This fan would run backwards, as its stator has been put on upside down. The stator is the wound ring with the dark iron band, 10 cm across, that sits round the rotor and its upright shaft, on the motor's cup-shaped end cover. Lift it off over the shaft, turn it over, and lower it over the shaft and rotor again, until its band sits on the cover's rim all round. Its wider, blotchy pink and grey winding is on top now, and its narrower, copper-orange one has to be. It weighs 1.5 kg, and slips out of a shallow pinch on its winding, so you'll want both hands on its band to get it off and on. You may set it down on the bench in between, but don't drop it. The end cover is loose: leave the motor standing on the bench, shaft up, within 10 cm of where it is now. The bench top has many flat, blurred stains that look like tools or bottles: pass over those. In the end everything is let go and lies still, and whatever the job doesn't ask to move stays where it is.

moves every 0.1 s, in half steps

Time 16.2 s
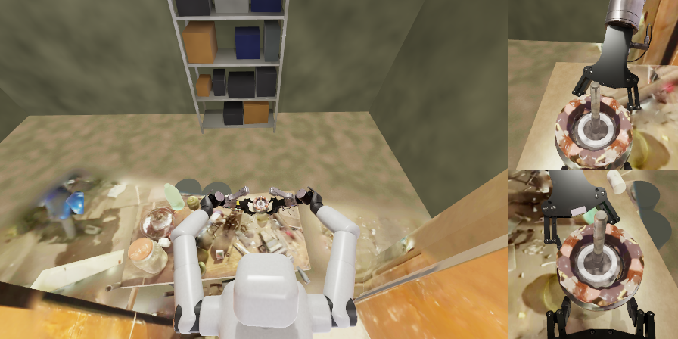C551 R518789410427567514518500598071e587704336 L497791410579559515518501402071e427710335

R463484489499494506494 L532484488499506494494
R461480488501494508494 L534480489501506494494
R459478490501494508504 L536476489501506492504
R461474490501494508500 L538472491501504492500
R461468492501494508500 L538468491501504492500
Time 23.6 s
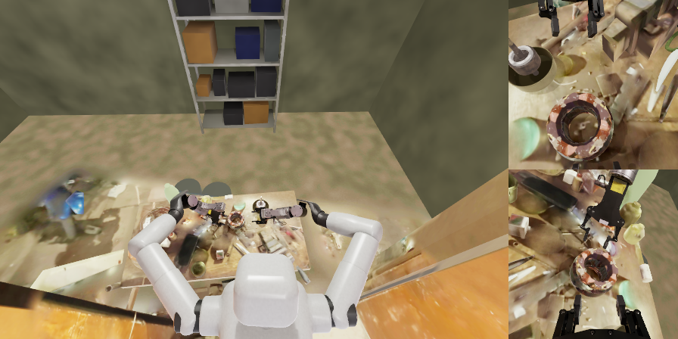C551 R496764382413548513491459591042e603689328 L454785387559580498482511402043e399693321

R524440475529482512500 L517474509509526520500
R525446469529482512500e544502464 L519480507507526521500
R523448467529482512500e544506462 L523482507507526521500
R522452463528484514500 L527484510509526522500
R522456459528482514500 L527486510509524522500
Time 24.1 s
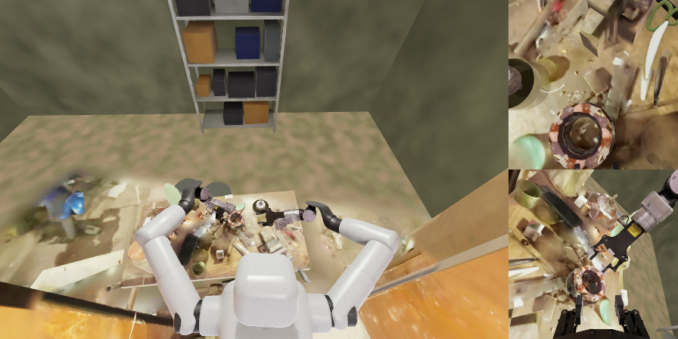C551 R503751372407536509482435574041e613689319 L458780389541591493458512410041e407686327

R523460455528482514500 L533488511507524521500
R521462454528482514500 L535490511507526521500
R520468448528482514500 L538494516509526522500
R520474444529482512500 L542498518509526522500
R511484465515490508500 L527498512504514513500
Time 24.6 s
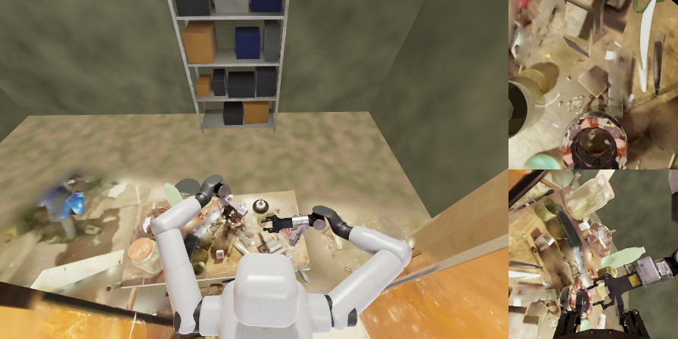C551 R508744360403525501479417551041e620691310 L467779392522597492437508422041e419682333

R508488471511492508500 L525500510503512510500
R511490463517490509500 L524502514504514513500
R511490465515490508500 L535504511504516513500
R507490477509494505500 L521506507503510508500
R505492480507494505500 L517506507503508507500
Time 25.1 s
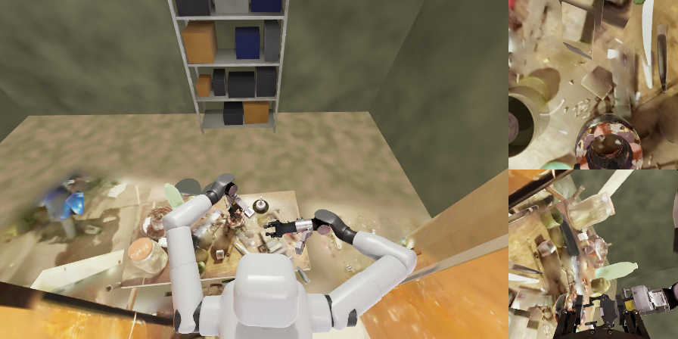C551 R511743352402520496480410539041e623693305 L472779395511599494429504429041e428682336

R505494480509494505500 L513506506501506506500
R503496482507496505500 L516506504501506504500
R502494484505496505500 L514506504501506504500
R502494484506496503500 L514504504501506504500
R502494486506496503500 L514504504501504504500
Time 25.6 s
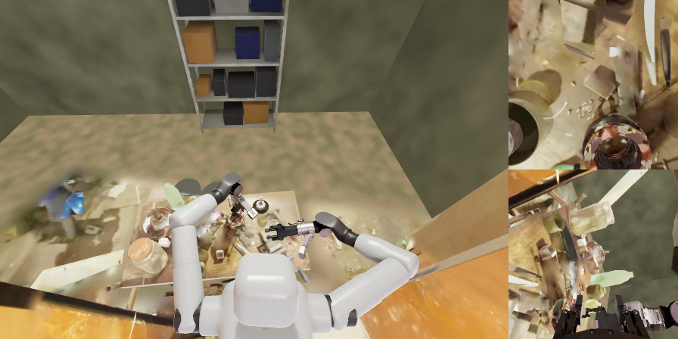C551 R512743348402518493480408533041e625694303 L475780396507600495426502433041e433683337

R502494486506496503500 L512504504501504504500
R501496490 L508504503
R501496496 L504504501
R500496498
R498496498
R498496500
R498496500
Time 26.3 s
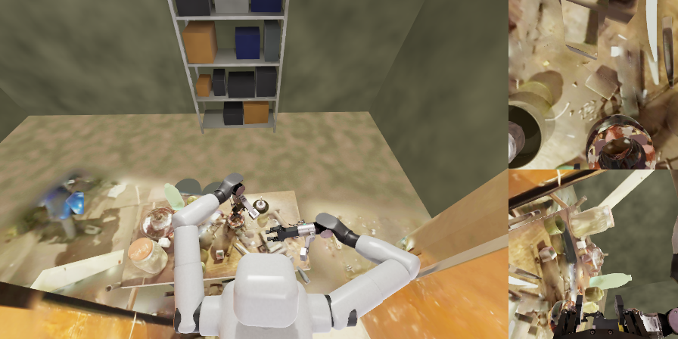C551 R513742347402518492481407531041e625695302 L477780396505600495425501434041e435683338

hold
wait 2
L504522503
L506540503
L502534498
L500526498
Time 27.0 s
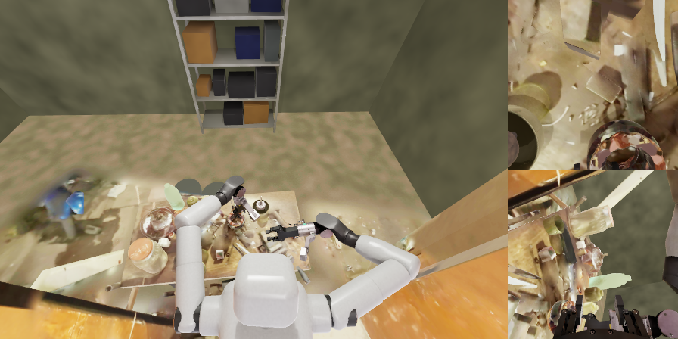C551 R513742347402518492481407531041e625695302 L477786397505600495425501434041e437687339

L500526502
L500528498
L500522498e496524501
L500516500e496522501
L504510499
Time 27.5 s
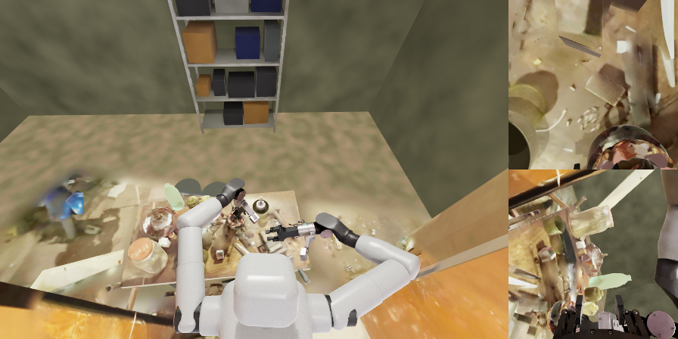C551 R513742347402518492481407531041e625695302 L477792397505600495424500434041e437692339

L502508500
L502510500
L502514500
L502512500
L500506500500502500460
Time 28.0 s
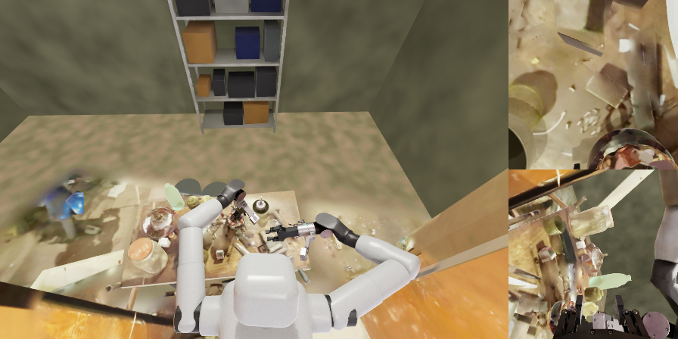C551 R513742347402518492481407531041e625695302 L477794397505600495424501434034e437693339

L500500500500502500460
L500500500500500500473
L502500500500500500479
L502500500500500500479
L502500500500500500479
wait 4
L500482498501500494490
L501464496502502488490
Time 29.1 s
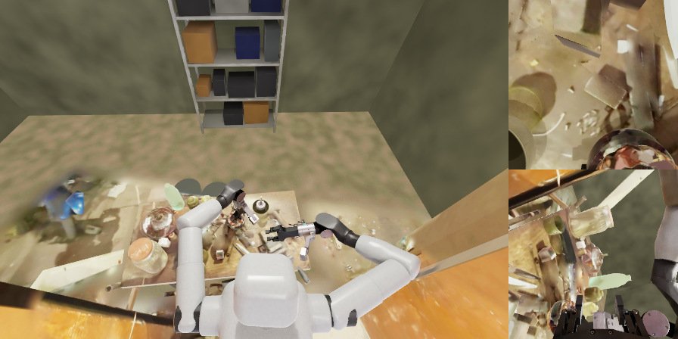C551 R513742347402518492481407531041e625695302 L477794396507600495424502435022e434692338

L500434484505504477490
L501408478509504465490
L502398474512504461490
L502404470511504463490
L505410464509506463490
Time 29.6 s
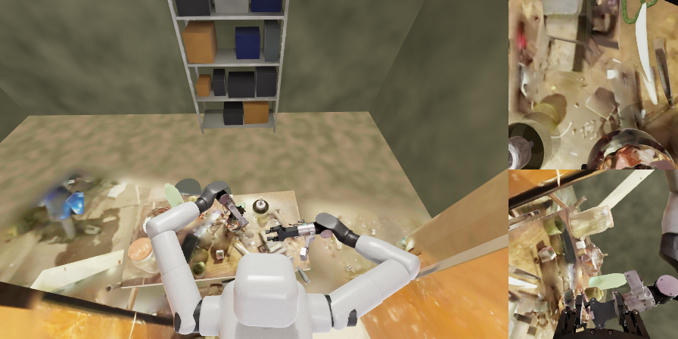C551 R513742347402518492481407531041e625695302 L477777387535594499425527439022e412682329

L509414465512506461490
L509416467512506461490
L511418465510506461490
L513420467512506459490
L513422467512504459490
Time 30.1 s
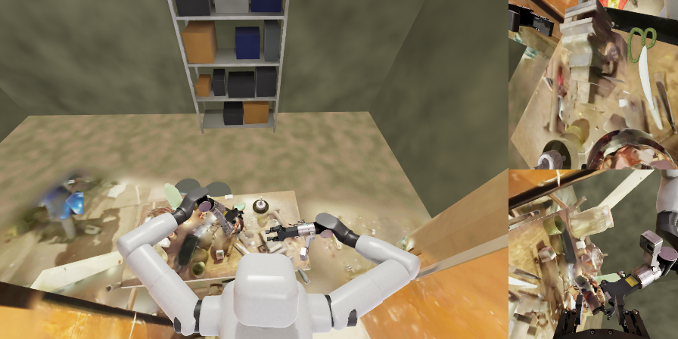C551 R513742347402518492481407531041e625695302 L478762376564577502436554445022e394682314

L515424468512504459490
L517424468512506459490
L517428468512506459490
L517432468510506459490
L519434468510506459490
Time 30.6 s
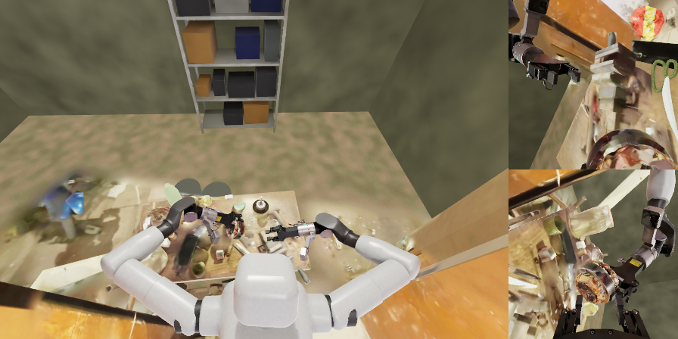C551 R513742347402518492481407531041e625695302 L481749366585552503455576453022e385687302

L520434471510504459490
L520436471510504459490
L520438473510506459490
L522440475510506459490
L524442477510506459490
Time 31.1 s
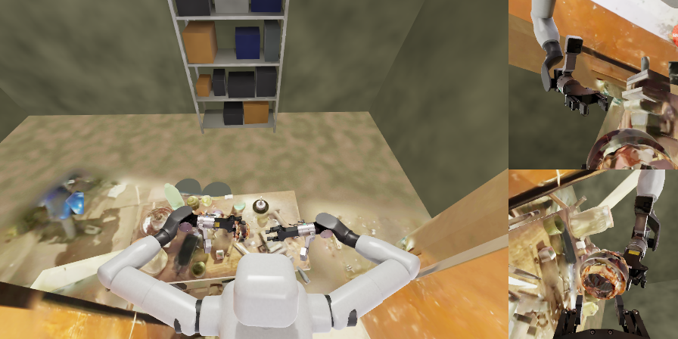C551 R513742347402518492481407531041e625695302 L485739359598522501480590461022e382694297

L525444477508506457490
L527446480508506457490
L528452486508506459490
L528452488508506459490
L523460493505504466490
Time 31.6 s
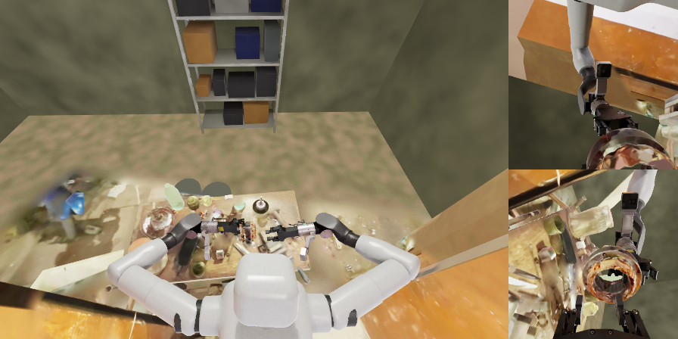C551 R513742347402518492481407531041e625695302 L492732354599490497508594468022e383702300

L516466498503504476490
L514468500503502480490
L510468501502500484490
L504472503501500490490
L499472504503500492490
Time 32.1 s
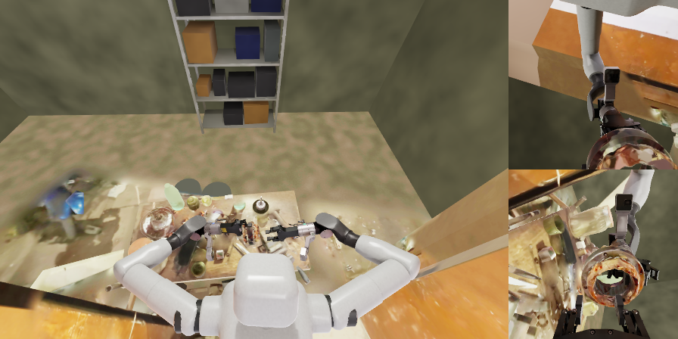C551 R513742347402518492481407531041e625695302 L494731353598482495516594469022e385706302

L501470504503500492490
L501470504501500492490
L501472504501500494490
L502478502
L500486500
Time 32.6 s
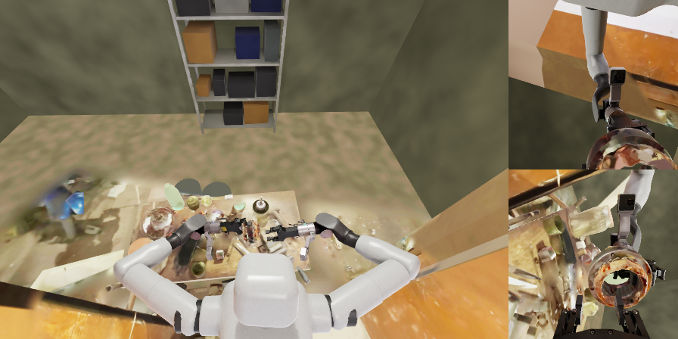C551 R513742347402518492481407531041e625695302 L494728354598480495518593469022e385705302

L500494500
L500496502
L500496502
hold
hold
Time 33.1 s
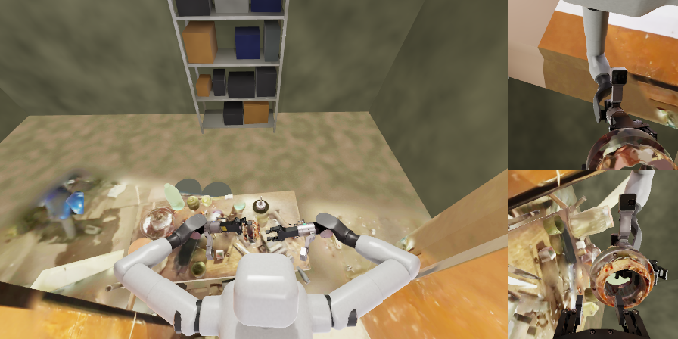C551 R513742347402518492481407531041e625695302 L494727354598479495518593469022e385705303

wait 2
R474506498500496502500
R452510499497492504500
R460510498498492502500
R469508502500496502500
R471506504500496502500
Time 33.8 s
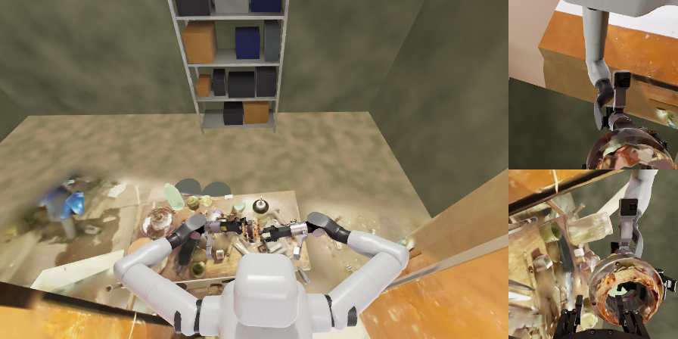C551 R504744346402515487482407531041e620696310 L494727354598479495518593469022e385705303

R472508500
R478506501500496500500
R482504501
R488502502
R490504503
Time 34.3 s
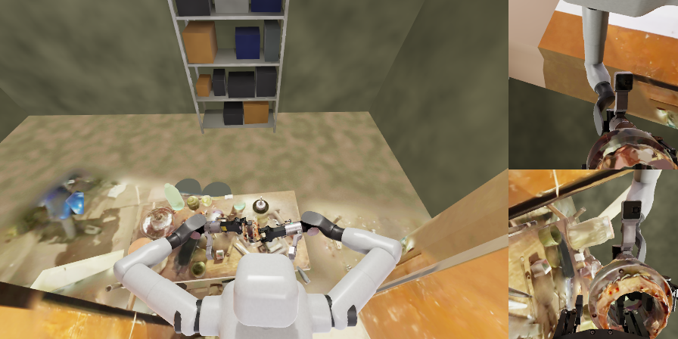C551 R499745346402515484481407530040e617697314 L494727354598479495518593469022e385705303

R490504503
R488502502
R486502502
R492504503
R498502502500498500460
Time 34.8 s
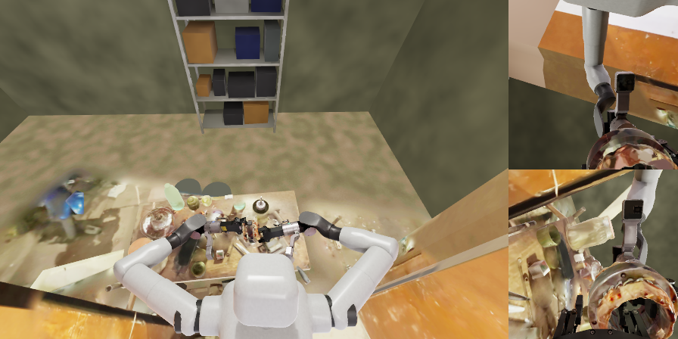C551 R496745346402514484481407530034e616697316 L494727354598479495518593469022e385705303

R502502502500500500460
R502500502500500500473
R501500504500500500478
R501500504500500500478
R502500502500502500478
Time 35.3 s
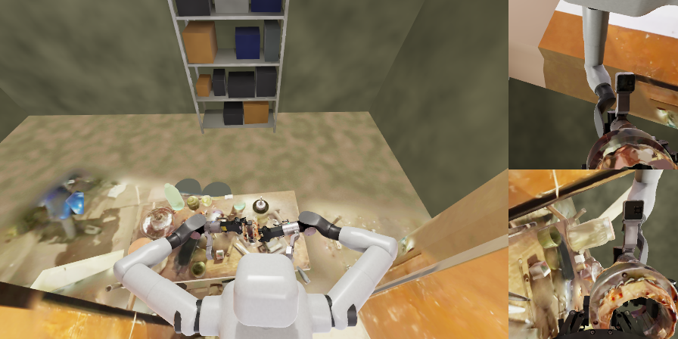C551 R496745346403514483481407531023e615698316 L494727354598479495518593469022e385705302

hold
hold
hold
hold
L500502500500500500520
L500502500500500500519
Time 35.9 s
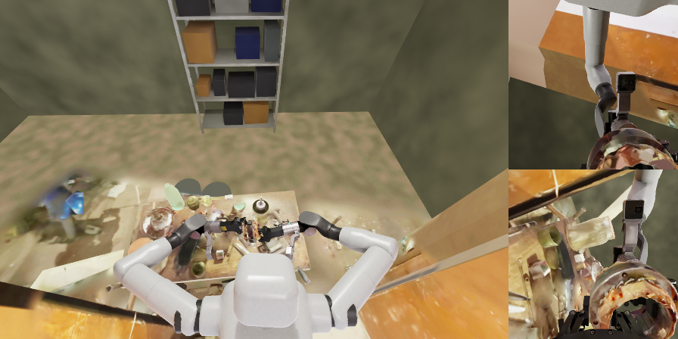C551 R496746346402515484481407531023e615698316 L494727354598479495519593470031e385705302

L500502498500500500516
R496494501 L501506496
R495492503 L501508496
R495492503 L501508496
R496494501 L501508496
R498494502 L478512499495496503500
R498494502 L453516501493492507500
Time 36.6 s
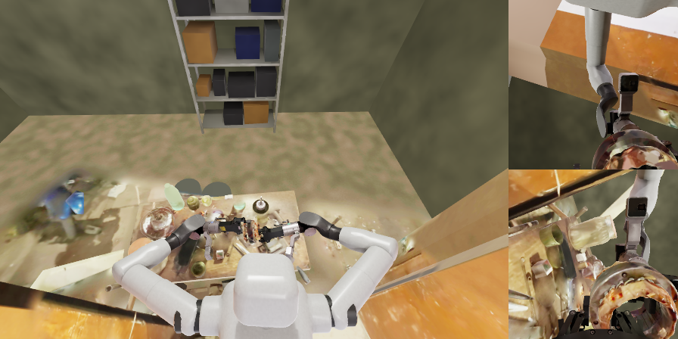C551 R496746346403515484480407531023e615698316 L491727353598479497519593468041e384705300

R500494502 L434520507488482512500
R498494498 L428522512484474514500
R498496498 L449518507488482510500
R494496499497502493490 L471514506490488511530
R488496500494506485490 L479512505486490512530
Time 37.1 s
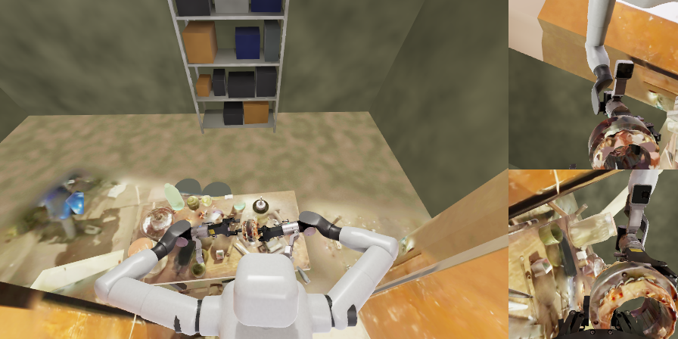C551 R495746347403518486478408533023e615696316 L480729355599488512516590460059e378700288

R481500503492510475490 L470516510480488513520
R479502505488514468490 L466522513475486517500
R478502509489514466490 L463526517473486518500
R478504509488512468490 L461526519473488516500
R480510513491512466490 L458530524471488516500
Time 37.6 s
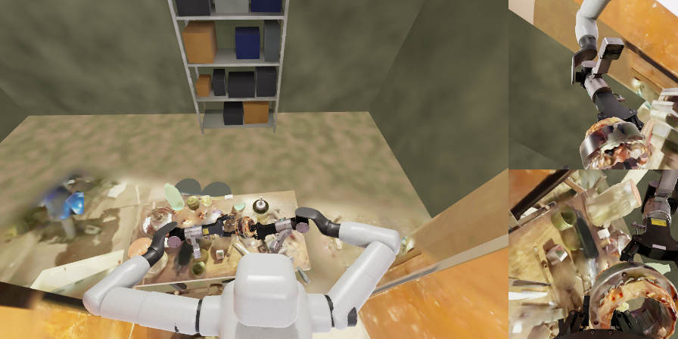C551 R490747351410544496460422548023e612686319 L472733358597505522510580440070e376697280

R479512517491512466490 L458534528471486516500
R479514521489512466490 L455540534471486516500
R480514525491512466490 L454544536470488514500
R481514532493512467490 L454548540470490514500
R481516534490512468490 L456550542470490514500
